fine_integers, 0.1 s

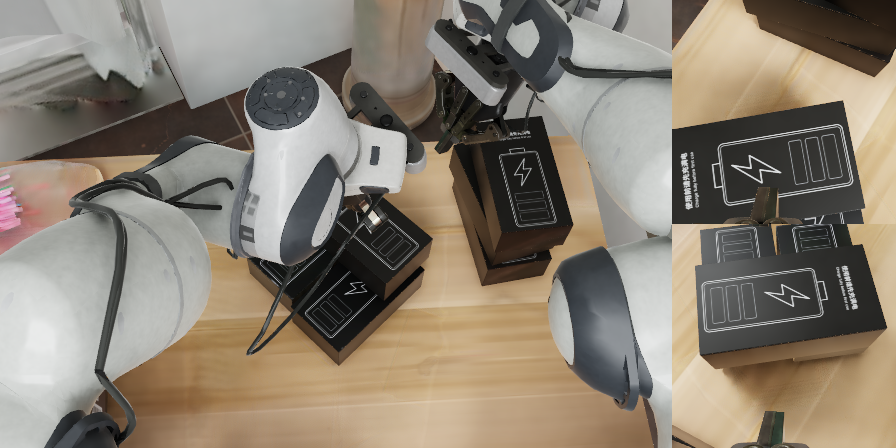R 634 -143 211, -25 41 -88, 81 58 3, 0. L 536 -26 218, 20 -25 -95, -82 -57 -2, 0. Camera 6 18 1166, 47 -1 -88, -2 -100 0
63378,-14294,21059,-12230,-23998,-3539,21,53614,-2625,21814,26367,-13859,4432,31

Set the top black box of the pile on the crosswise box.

62479,-20168,22049,-14345,-23519,-3217,4,54619,-5576,22368,25272,-15419,3847,41
